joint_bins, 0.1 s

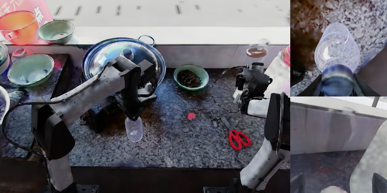R joints -14 106 50 46 11 -14, 492 -469 164, 89 -42 -18, -37 -89 27, 77. L joints -43 108 105 -87 0 9, 255 74 181, 0 -1 -100, -79 -62 1, 34. Camera -116 9 791, 60 2 -80, 2 -100 -1

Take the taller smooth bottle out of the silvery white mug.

128 127 128 127 128 128 176 128 128 128 128 128 128 64
